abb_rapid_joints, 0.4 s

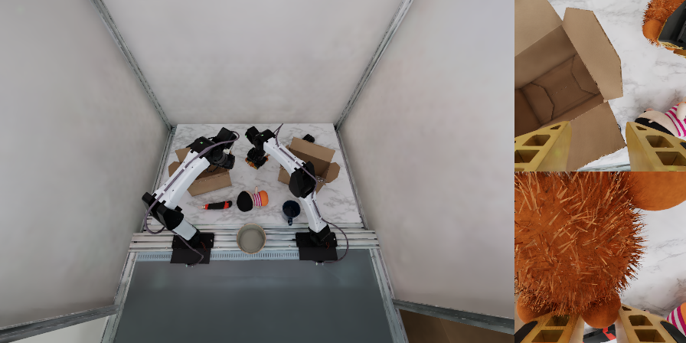R joints 38 132 128 -77 -10 75, 370 8 122, 2 24 -97, -61 -77 -20, 21. L joints -34 92 101 -78 -13 -18, 303 138 259, 40 -2 -91, -22 -97 -7, 40. Camera -157 1 984, 49 -1 -87, -1 -100 1
T_ROB_R: MoveAbsJ [37.5,132.0,127.8,-76.7,-10.0,75.0], vmax, fine, tool0;
T_ROB_R: g_MoveTo 21.2;
T_ROB_L: MoveAbsJ [-33.7,92.0,101.0,-78.4,-12.7,-18.3], vmax, fine, tool0;
T_ROB_L: g_MoveTo 40.0;

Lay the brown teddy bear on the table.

T_ROB_R: MoveAbsJ [38.5,133.8,121.5,-67.6,-11.3,77.8], vmax, fine, tool0;
T_ROB_R: g_MoveTo 0.0;
T_ROB_L: g_MoveTo 40.4;
